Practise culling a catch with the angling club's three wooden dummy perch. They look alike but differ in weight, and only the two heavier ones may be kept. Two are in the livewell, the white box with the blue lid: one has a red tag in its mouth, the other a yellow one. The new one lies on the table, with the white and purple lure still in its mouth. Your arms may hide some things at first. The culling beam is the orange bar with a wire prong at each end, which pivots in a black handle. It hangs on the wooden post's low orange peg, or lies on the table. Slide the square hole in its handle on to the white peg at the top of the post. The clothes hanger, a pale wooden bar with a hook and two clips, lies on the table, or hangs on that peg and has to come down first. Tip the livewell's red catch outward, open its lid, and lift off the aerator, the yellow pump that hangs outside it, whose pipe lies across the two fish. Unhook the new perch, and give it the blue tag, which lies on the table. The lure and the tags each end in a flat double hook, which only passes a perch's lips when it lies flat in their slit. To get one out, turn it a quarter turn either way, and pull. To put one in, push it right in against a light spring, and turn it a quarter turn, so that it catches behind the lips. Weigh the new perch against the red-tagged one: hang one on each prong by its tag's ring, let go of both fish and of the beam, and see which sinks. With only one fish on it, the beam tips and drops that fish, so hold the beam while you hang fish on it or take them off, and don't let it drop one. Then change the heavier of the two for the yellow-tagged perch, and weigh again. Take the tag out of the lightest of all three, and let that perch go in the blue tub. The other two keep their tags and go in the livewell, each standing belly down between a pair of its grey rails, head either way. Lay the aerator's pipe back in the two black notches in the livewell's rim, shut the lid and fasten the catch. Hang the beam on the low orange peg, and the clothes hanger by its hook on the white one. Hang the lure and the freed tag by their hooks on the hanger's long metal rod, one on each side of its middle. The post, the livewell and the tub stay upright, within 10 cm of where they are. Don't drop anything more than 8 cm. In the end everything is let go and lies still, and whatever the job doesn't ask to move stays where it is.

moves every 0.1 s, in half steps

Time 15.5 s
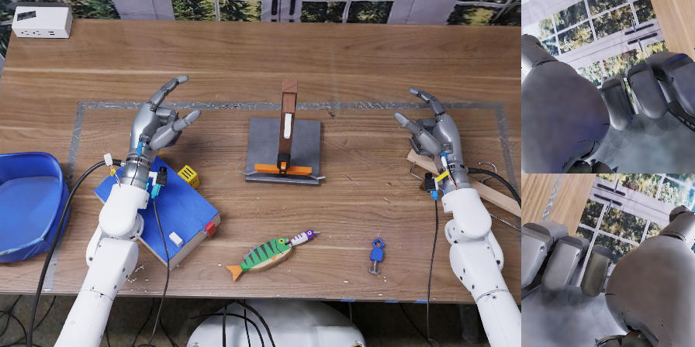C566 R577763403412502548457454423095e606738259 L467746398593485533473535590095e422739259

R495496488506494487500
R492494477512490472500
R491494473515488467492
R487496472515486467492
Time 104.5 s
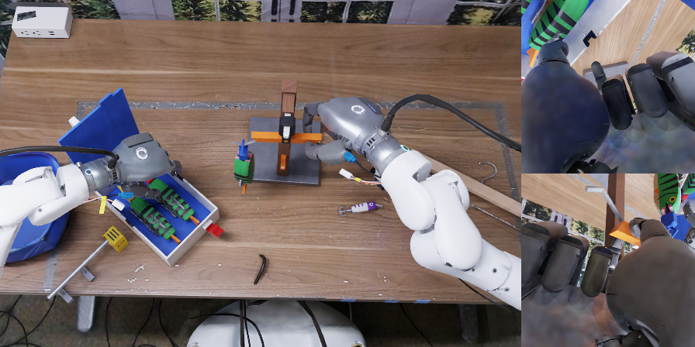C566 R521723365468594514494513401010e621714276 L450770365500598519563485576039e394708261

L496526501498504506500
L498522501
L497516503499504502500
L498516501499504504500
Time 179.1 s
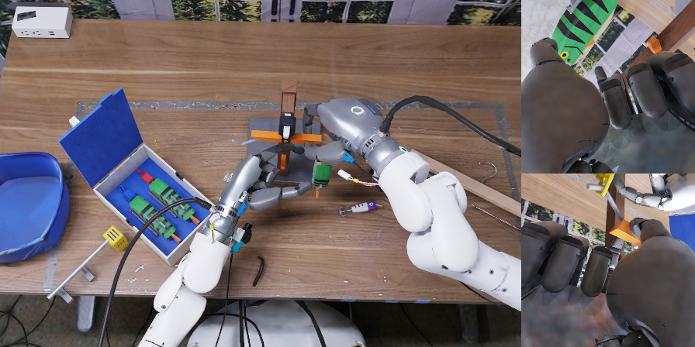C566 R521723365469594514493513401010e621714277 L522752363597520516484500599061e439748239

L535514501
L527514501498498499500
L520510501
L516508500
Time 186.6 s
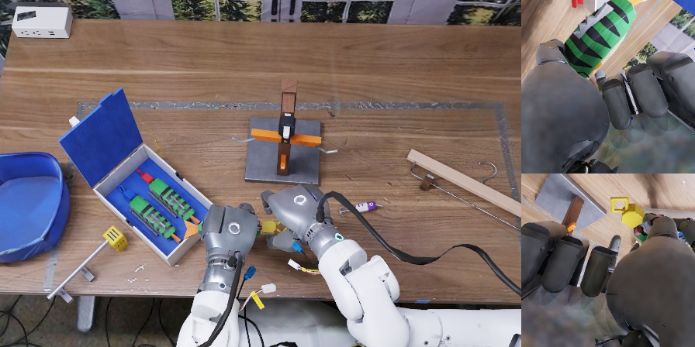C566 R506753335489599509503510401037e609728274 L488759335480592533496465594047e417739229

R496526505
R499522504
R500520500
R501520498
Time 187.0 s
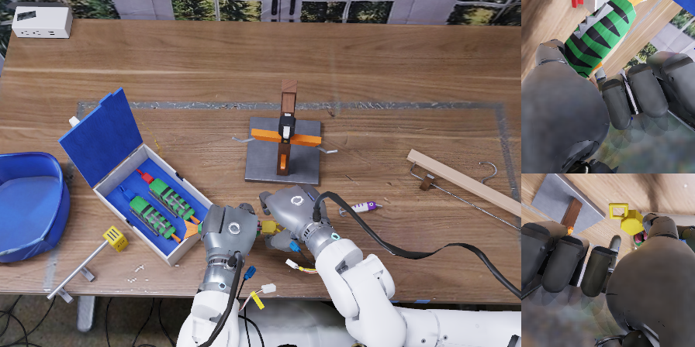C566 R505756336490599509503510401037e609728273 L488759335480592533496465594047e417739229

R499518498
R498518499
R498514499
R499510498
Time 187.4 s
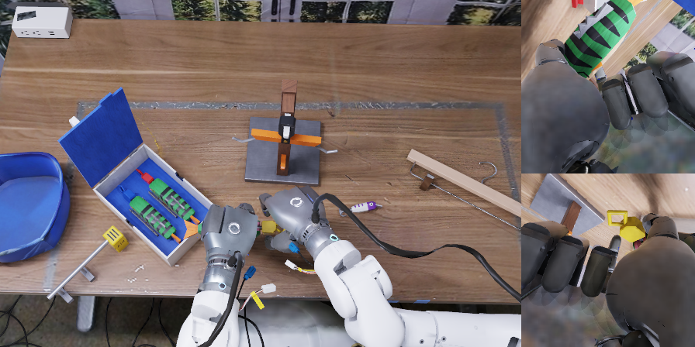C566 R505759336490599509503510401037e609729273 L488759335480592533496465594047e417739229

R499508498
R499506498498500499462
R501504498498500499462
R501502498498500499482
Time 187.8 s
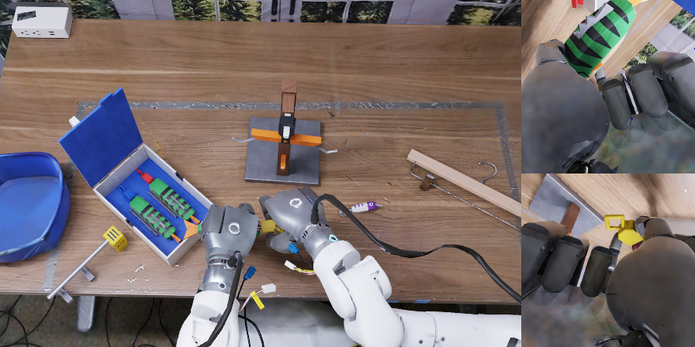C566 R505759336490599509503509400021e609729272 L488759335480592533496465594047e417739229

R501502498498500499482
R501502498500500500482
Re498506493
hold
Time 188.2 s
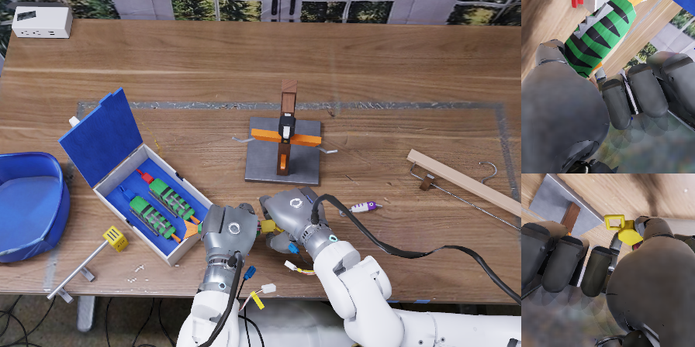C566 R505759336490599509503509400021e609730272 L488759335480592533496465594047e417739229

hold
hold
hold
R501502498484500500490 L500500500516500500490
R501502498467500499490 L500502500531500500490
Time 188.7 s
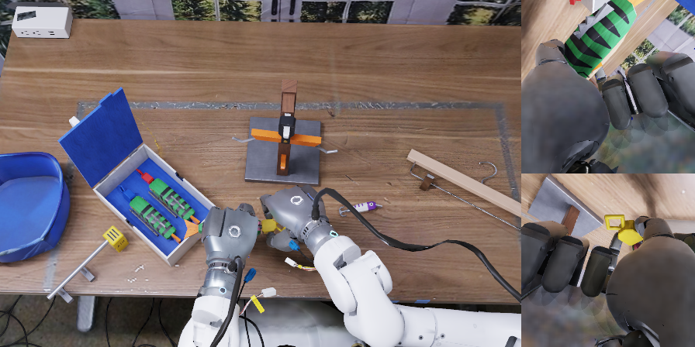C566 R505760336490599502503502400021e608729274 L489759335480589540496458591047e417738227

R499500498461500500490 L499504498537498500490
R496498499463502500490 L498502499537498500490
R497500497463502500490 L498502499537500502490
R497500497462502502490 L498502499537500502490
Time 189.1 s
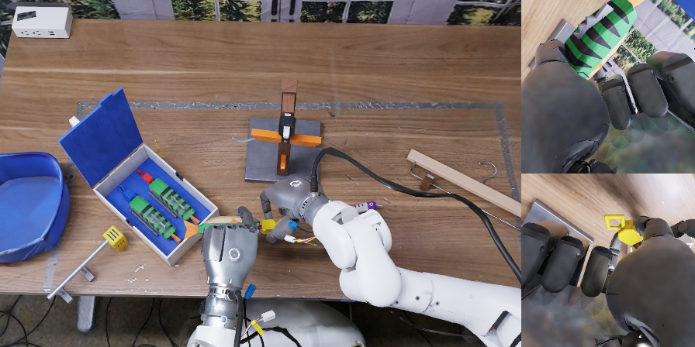C566 R505760336490596476501476403021e604726283 L488760335479575563496436576047e418738220

R499500498460502502490e489466549 L501502498537500502490
R499500498461500500490e492458552 L500504500537500500490
R499498498463500498490 L500502500537500500490
R498498499463502498490 L499502502537500502490
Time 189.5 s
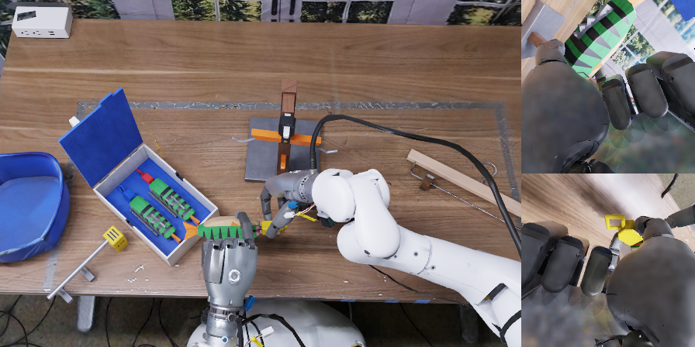C566 R505760336489586451500450413021e602720291 L488760334480556580497418557047e422740219

R502498501475500499490 L501502502525498501490e535516493
R506498500487500501490e513466520 L501500502512498501490e529510485
R507500498494500500490e522462518 L498500501506498500490
R511500499494498498490 L498500501506500500490
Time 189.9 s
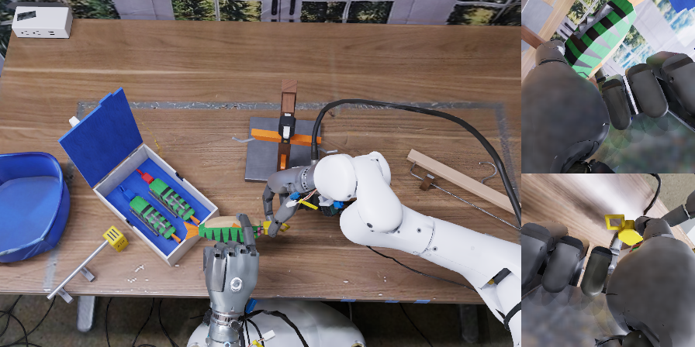C566 R506760336489581442500442419021e602715295 L489760334479548585497412548047e427742217

R504498499494498498490 L497500503506500500490
R504500499492500500490 L497500503506498500490e518504486
R502500501492500500490e508470517 L493500502506498500490e524506482
R501500498492500500490e509466519 L491502502506498500490
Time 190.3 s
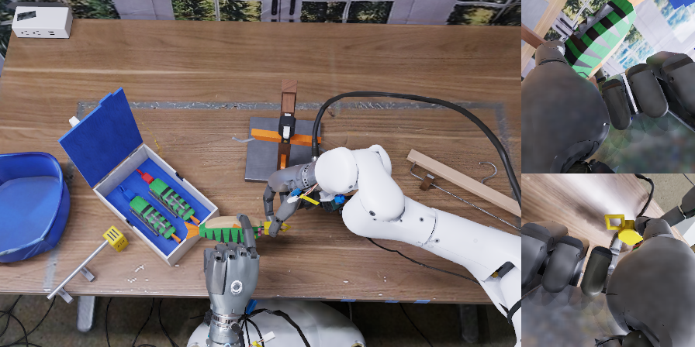C566 R506760336489578438500438422021e603712297 L489760334480544588497410544047e429742216

R502500501494500498490 L495500503508498500490
R502500501494500498490 L495502503508498500490
R500500500492500500490 L497502503506498500490
R499500498492500500490e500476515 L499500502506498500490e522504487
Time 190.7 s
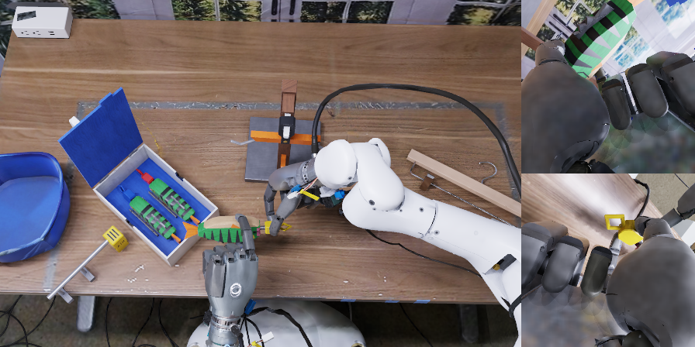C566 R507760336489575435500434425021e603709299 L488760335479539590497408539047e431743216

R499500498492500500490e504470516 L499500502506500500490e525504486
R501500496492498498490 L500500500508500500490
hold
hold
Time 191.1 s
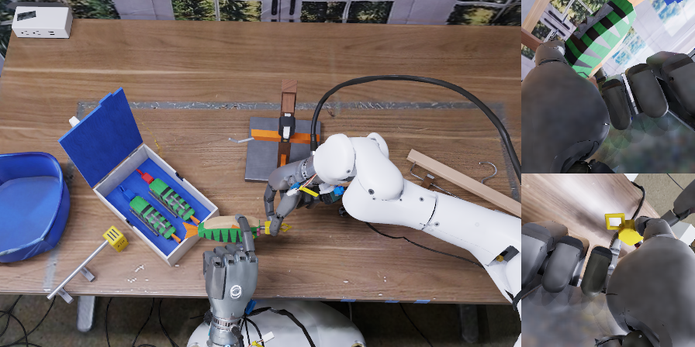C566 R507760336490573432500432427021e603706301 L488760335479536591497407536047e435744215

hold
hold
hold
hold
